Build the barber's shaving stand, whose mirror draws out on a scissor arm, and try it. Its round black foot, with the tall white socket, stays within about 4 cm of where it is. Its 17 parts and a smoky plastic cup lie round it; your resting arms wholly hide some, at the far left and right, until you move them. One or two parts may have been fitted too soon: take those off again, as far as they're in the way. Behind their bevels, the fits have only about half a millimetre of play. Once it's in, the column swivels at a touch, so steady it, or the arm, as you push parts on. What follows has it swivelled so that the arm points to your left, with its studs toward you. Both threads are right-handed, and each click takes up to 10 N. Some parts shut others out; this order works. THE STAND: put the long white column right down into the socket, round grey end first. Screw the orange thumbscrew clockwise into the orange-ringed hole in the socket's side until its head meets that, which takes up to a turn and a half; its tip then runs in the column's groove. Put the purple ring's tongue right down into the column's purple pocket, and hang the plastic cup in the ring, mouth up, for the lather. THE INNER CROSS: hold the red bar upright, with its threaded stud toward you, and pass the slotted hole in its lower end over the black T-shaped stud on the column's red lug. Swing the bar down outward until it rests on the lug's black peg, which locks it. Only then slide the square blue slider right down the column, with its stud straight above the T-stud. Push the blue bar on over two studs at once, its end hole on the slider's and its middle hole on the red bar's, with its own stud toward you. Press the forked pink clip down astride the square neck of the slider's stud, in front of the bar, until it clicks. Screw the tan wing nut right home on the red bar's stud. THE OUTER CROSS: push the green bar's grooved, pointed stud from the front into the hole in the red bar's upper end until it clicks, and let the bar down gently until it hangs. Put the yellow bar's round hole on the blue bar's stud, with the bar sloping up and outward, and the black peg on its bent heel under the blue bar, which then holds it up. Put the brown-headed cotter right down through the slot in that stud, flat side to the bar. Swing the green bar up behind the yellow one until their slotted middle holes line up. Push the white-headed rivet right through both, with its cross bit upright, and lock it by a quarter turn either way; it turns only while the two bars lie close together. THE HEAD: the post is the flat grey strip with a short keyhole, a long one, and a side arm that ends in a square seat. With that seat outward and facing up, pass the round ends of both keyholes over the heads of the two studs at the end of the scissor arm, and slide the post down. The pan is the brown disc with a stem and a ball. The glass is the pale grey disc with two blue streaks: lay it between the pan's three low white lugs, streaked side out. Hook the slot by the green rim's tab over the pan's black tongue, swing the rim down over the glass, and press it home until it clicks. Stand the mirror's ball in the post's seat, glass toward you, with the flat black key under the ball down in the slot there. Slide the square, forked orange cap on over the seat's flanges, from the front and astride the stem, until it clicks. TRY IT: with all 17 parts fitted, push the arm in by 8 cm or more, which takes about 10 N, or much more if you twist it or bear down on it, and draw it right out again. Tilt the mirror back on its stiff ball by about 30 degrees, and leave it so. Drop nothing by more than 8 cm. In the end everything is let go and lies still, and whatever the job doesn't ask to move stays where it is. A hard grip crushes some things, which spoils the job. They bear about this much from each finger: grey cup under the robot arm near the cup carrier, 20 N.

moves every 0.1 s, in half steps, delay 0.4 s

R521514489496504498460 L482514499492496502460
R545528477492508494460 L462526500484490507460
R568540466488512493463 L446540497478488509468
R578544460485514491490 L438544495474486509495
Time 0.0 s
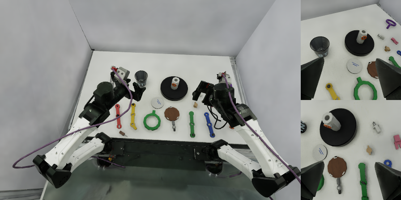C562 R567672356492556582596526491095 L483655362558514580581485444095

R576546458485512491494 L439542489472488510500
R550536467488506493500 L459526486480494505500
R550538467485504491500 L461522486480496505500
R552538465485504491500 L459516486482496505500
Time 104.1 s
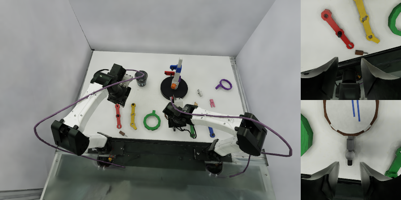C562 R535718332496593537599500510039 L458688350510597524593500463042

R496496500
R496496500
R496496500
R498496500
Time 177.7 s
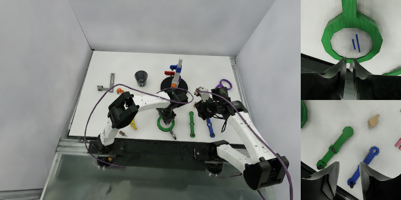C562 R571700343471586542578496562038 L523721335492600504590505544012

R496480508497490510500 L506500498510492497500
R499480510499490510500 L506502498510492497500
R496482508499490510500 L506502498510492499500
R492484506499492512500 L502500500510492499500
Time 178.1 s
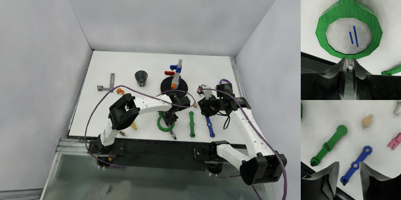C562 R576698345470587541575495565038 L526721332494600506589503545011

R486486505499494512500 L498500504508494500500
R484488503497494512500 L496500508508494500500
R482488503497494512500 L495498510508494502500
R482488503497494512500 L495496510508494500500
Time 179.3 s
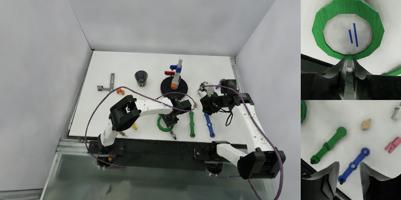C562 R576695347465585538572499569038 L527723331493599510588501548011

L502492498
L502492498
L500496498
hold
hold
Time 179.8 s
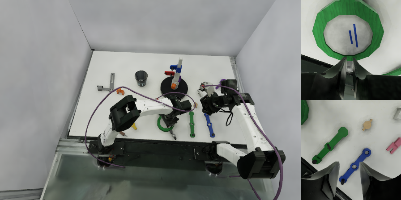C562 R576695347464585538572500569038 L527723331493599511588501548011

hold
L500502496
L500504494
L500508494
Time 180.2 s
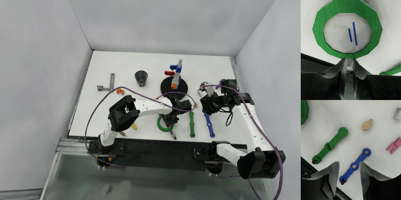C562 R576695347464585538572500569038 L527722331494599512588500548011

L500510498
L502510500
L504510504
L504512504
L504512504
L502514504
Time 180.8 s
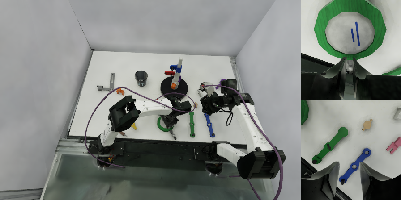C562 R576695347464585538572500569038 L526723330493599511588501548011

L502516504
L502518504
L500518504
L500520504
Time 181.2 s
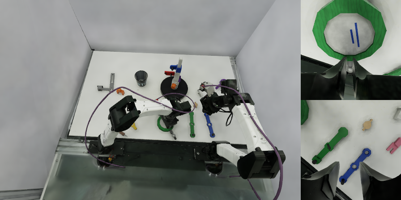C562 R576695347464585538572500569038 L527724330494599512588500548011

L500520504
L500522506
L500522506
L498528506
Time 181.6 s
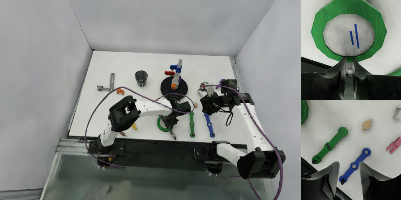C562 R576695347464585538572500569038 L527725330494599512588500548011

L498532506
L498532506
L498536506
L498540506
L498542506
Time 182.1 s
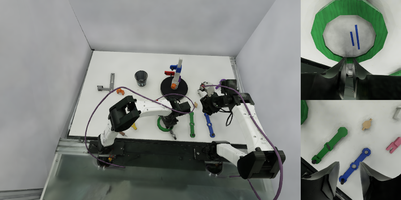C562 R576695347464585538572500569038 L527725330494599512588499548011

L500500500500500500500
hold
hold
hold
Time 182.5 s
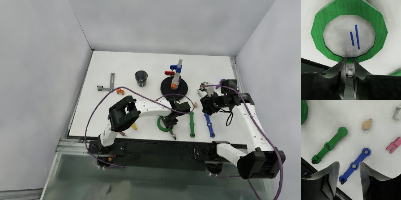C562 R576695347464585538572500569039 L527725330495599512588499548011

L500502504
hold
L500502504
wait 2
L502486502500500500530
L502472502500500498530
L487468527498500500522
L475462549496502500500
L466466576496502496500
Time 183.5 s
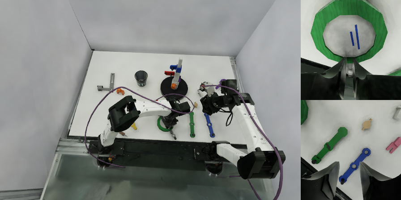C562 R576695347464585538572500569039 L527725330495599512588498548014

L463470584494502496500
L471476562494506496500
L480482545494510496500
L488484535494512494500
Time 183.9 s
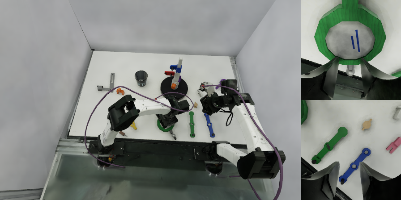C562 R576695347464585538572500569039 L524724334494599512587500549040

L490486533494510494500
L490488533494508494500
L494488532496506496500
L499494522496506496500
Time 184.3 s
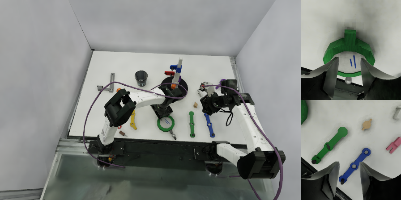C562 R576695347464585538572500569039 L518723345494599510586500551040

L503500516496506496500
L503508512496506496500
L501514514496504498500
L501518514496504498500
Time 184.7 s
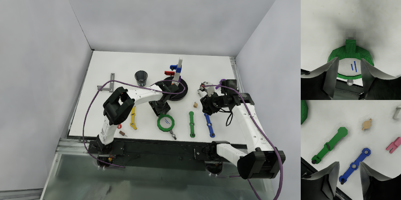C562 R576695347464585538572500569039 L515722350495599509587500549040

L501520512496504498500
L500520506494504498500
L500520502494504500500
L500520500494504500500
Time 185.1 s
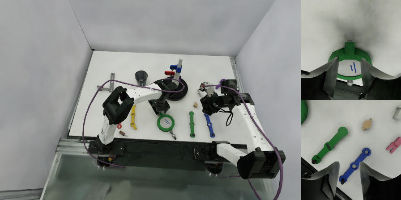C562 R576695347464585538572500569039 L515722351495599509587500548040

L500520498492504502500
L500520498492502502500
L498518498494502502500
L500508500
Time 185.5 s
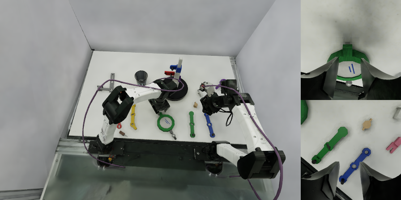C562 R576695347464585538572500569039 L515722353497599510588498548040

hold
L504496502
L504496502
L502496502
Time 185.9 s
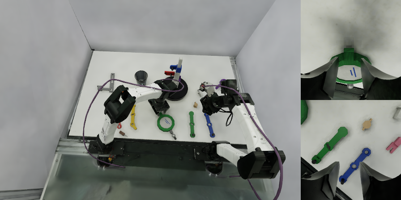C562 R576695347464585538572500569039 L515725352495600507588501547040

L502496502
L502496502
L502496502
L502496502
L502496502
L502496502
L502496502
L502496502
L502496502
L502496502
L502496502
L502496502
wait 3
L498504500
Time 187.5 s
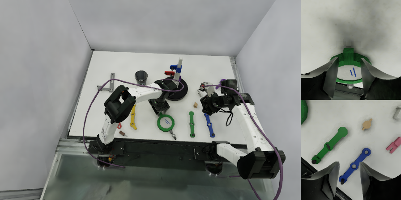C562 R576695347464585538572500569039 L515725352496600507588501547040

L498510500
L498514500
L496520500
L494526498
L492530496
L488530495
L483528491494500506500
L481528489494500506500
